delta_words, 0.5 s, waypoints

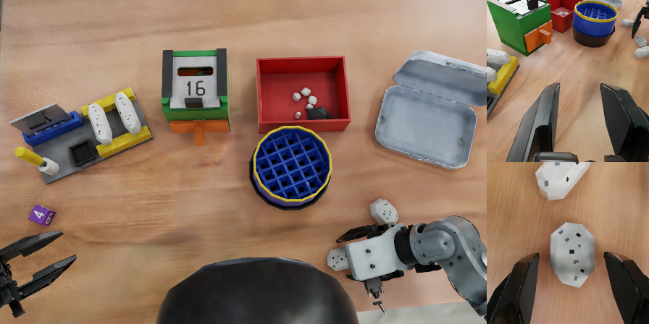R 167 679 18, -57 82 -10, -22 -3 98, 50. L -232 538 24, 79 34 51, 56 -7 -82, 32. Camera 689, 0 97 25, 100 0 0

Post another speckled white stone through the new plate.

R right 2 tipaway 0 close 50 L right 0 close 1
